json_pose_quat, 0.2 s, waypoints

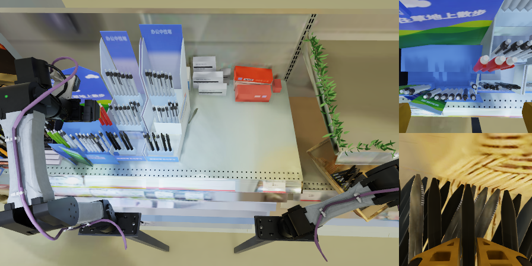R 185 -675 28, 41 -35 -84, -73 -68 -7, 9. L 275 360 422, 46 1 -89, 1 -100 0, 93. Camera -121 -28 1033, 48 3 -88, 3 -100 -2
{"right": {"position": [0.185, -0.675, 0.028], "rotation": [0.078, 0.875, -0.395, 0.268], "gripper": 0.009}, "left": {"position": [0.275, 0.360, 0.422], "rotation": [0.001, -0.972, -0.007, -0.236], "gripper": 0.093}}

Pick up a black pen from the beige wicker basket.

{"right": {"position": [0.186, -0.684, 0.050], "rotation": [0.098, 0.869, -0.393, 0.283], "gripper": 0.000}, "left": {"position": [0.274, 0.360, 0.423]}}
